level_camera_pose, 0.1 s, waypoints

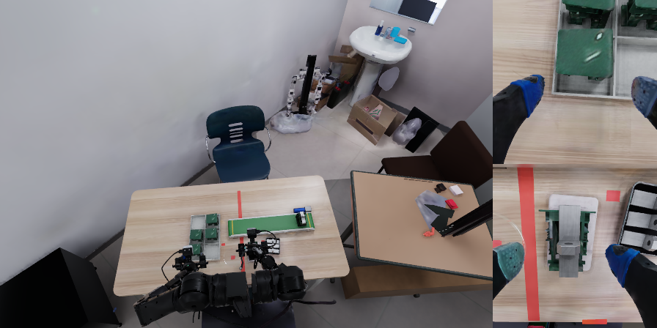R -5 1310 392, -3 93 36, 100 0 9, 71. L -304 1305 355, -7 70 71, 100 0 9, 76. Camera 1396, -2 82 57, 100 3 0
R499828348497593536600500509071 L424826339493570571600500509076

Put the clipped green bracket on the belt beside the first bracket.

R499834349498594535600499507070 L424826339494570571600500508076
